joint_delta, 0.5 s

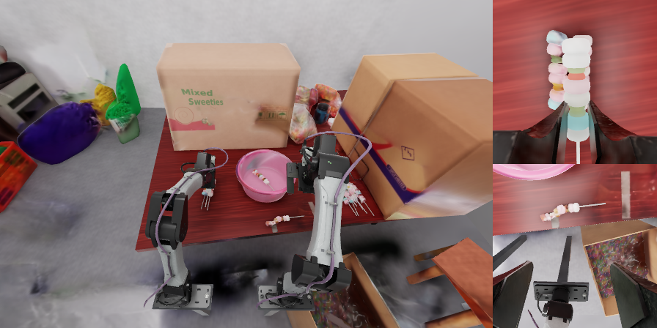R joints -12 87 110 -86 -6 -10, 282 -235 303, 47 1 -88, 0 -100 -2, 87. L joints -6 111 79 -23 -2 -3, 460 147 68, 57 -2 -82, -4 -100 0, 21. Camera -104 -23 889, 65 -1 -76, 1 -100 2

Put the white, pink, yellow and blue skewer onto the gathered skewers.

L513540499552496495498
